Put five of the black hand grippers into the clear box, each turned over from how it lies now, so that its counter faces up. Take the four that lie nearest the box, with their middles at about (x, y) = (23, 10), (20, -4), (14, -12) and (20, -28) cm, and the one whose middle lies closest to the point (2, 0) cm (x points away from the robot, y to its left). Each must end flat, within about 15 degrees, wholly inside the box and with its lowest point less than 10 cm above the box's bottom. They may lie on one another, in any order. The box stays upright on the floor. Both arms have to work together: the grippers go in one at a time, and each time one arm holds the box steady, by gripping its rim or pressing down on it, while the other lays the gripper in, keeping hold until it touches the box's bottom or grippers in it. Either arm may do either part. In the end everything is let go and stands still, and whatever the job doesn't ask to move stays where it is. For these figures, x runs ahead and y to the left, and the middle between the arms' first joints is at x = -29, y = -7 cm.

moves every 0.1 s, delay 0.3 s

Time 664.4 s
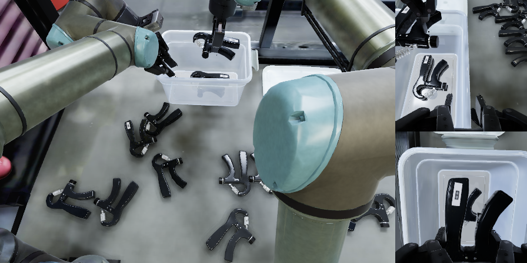C561 R509636410487599500494500400061 L478638385553585496493500400035

L500502499
L500502499
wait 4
L500504499
L500507498
L500509498
L501508498
L501507498
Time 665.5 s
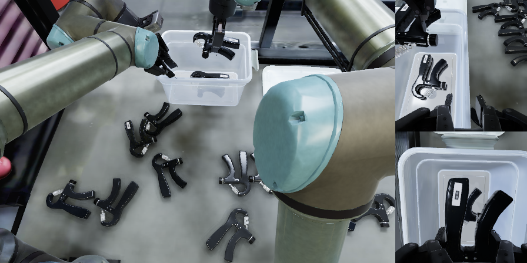C561 R509636410487599500494500400061 L478640384553585496493500400035

L500506498
L500505499
L500505500
L500505500501500501500
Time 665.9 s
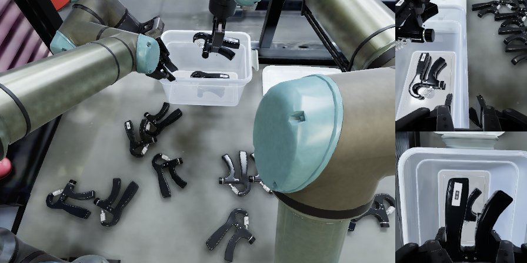C561 R509636410487599500494500400061 L478643384553585496493500400035

L499505500
L499504500
L500502500
L500503500
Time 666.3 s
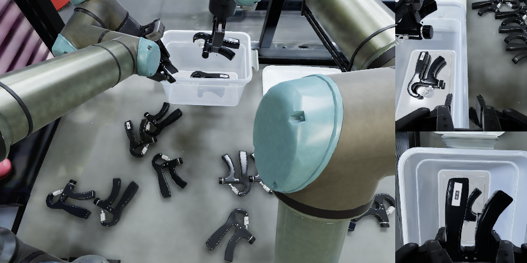C561 R509636410487599500494500400061 L478645383553585496493500400035

L500503500
L499503500
L499503500
L499503500
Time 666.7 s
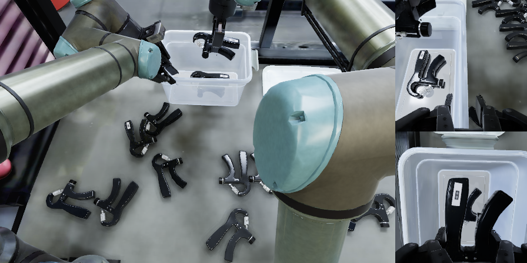C561 R509636410487599500494500400061 L478646383553585496493500400035

L500503501
L500503501
L499503501
L499503500
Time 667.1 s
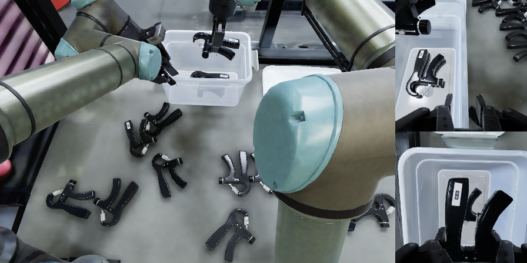C561 R509636410487599500494500400061 L478647383553585496493500400035

L499503500
L499503500
hold
hold
